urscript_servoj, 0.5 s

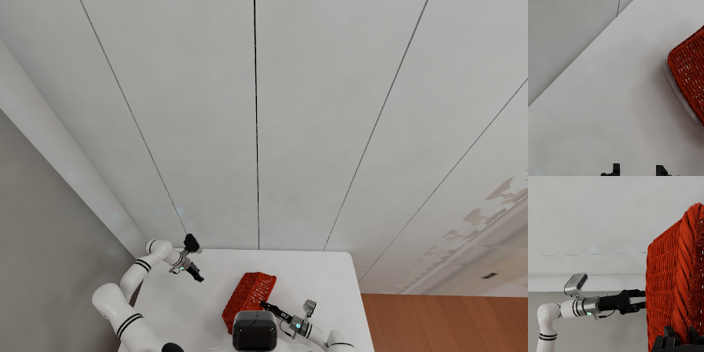R joints -8 115 69 53 136 -75 -233, 247 -22 160, 46 89 6, 3 5 -100, 16. L joints -45 -58 128 71 74 72 -143, 370 279 184, 5 -22 -98, -82 -57 9, 45. Camera -59 -17 1320, 69 -1 -73, -1 -100 1
servoj([-0.1397, 2.0129, 1.2060, 0.9270, 2.3752, -1.3071, -4.0600]) # right
rq_move(190) # right
servoj([-0.7857, -1.0120, 2.2296, 1.2462, 1.2881, 1.2585, -2.4945]) # left
rq_move(72) # left

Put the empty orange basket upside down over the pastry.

servoj([-0.0380, 1.9838, 1.2456, 0.5856, 2.3875, -1.4446, -4.2067]) # right
rq_move(195) # right
rq_move(70) # left
